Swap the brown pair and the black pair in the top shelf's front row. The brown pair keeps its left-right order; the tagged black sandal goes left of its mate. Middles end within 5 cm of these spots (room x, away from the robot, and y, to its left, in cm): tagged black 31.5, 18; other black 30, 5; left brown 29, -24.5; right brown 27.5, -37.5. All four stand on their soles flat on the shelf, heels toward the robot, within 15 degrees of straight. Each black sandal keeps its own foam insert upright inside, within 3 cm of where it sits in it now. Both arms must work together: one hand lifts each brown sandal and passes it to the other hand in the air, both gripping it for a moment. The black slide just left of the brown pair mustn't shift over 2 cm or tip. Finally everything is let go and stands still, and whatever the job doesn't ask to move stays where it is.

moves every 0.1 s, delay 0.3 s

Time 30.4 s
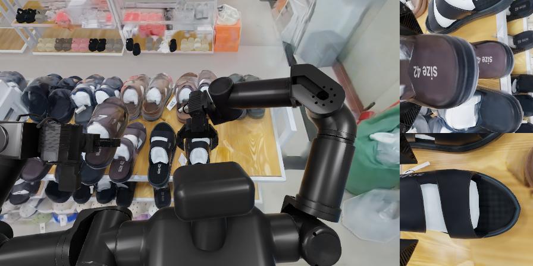C560 R498697343500599483600500502103e573603328 L418670341505586550400500509089e372641258

R501487503
R501486503
R501487503
R501488503
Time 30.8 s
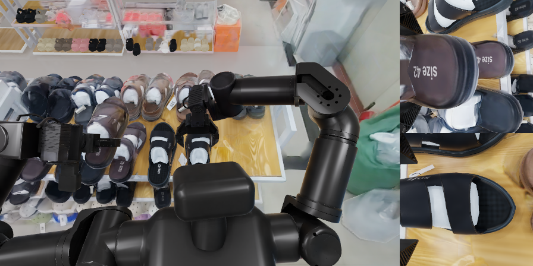C560 R498691344500599483600500502103e574602327 L418670341505586550400500509089e372641258

R501490503e497491496
R501494502e496491496
R502498502
R502501500
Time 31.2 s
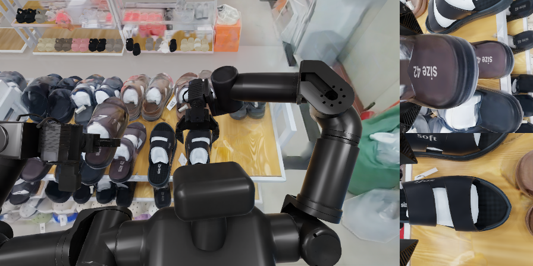C560 R498686344500599483600500502103e575600326 L418670341505586550400500509089e372641258

R502502499
R502502499
R502502499
hold
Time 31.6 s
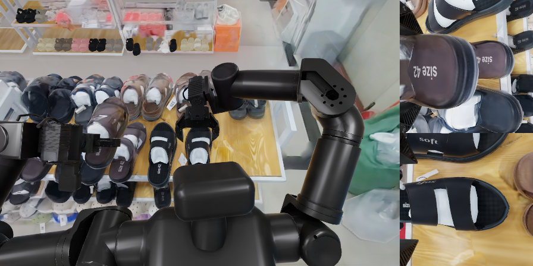C560 R498684345500599484600500501103e574598325 L418670341505586550400500509089e372641258

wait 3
R499498501499503500500e500499499
R498490503499509501500e502493496
R497478507500517502500e506485490
R498468509499523503500e509478484
R500462510499528503500e511475480
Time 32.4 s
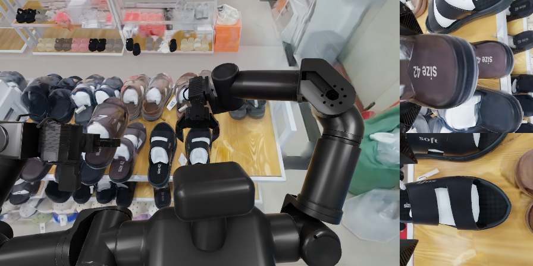C560 R498684345499598482600500498103e574597324 L418670341505586550400500509089e372641258

R504459510498532503500e513473476
R507458506497532503500e514473473
R511461503497531502500e513474472
R513465499497529501500e512477472
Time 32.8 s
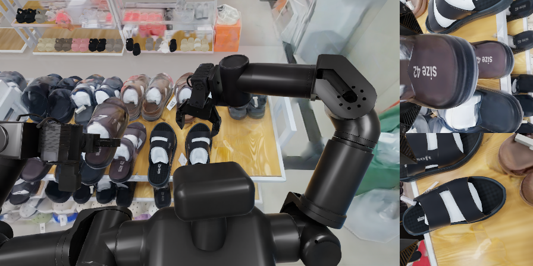C560 R497672347488597480593503462103e578590319 L418670341505586550400500509089e372641258

R514471496497525501500e511482475
R512478496497518501500e509487480
R508486497498510500500e505492488
R503494499500504500500e501496495
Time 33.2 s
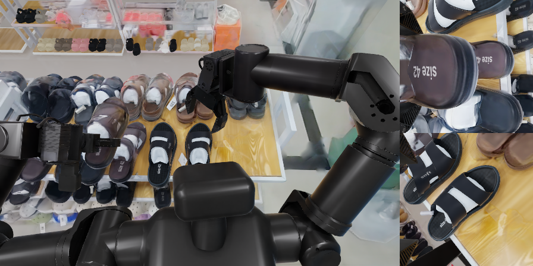C560 R501658347477596481567502426103e583581309 L418670341505586550400500509089e372641258

R501498499
hold
hold
hold
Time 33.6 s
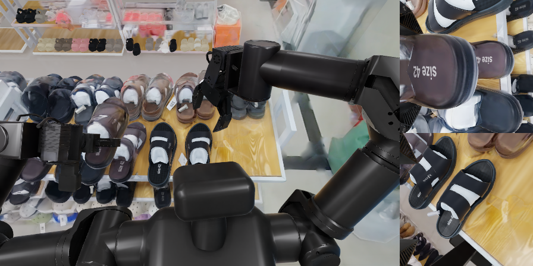C560 R503653346474595483557500418103e585578304 L418670341505586550400500509089e372640258

hold
L502500501e500497502
L507498504500501500490e500490504
L514496507500503501490e500481509
L521494509500505501490e501473513
L528494512500506502490e502466517
